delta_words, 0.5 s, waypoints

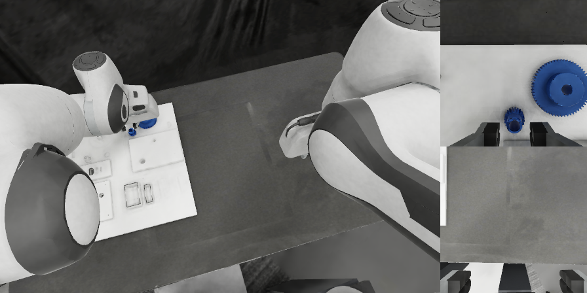R 198 474 228, 2 100 -3, 96 -1 29, 77. L -280 742 423, 0 100 0, 97 0 26, 25. Camera 790, -1 90 43, 100 1 0

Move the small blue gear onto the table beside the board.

R open 1 L down 18 tipaway 0 open 3
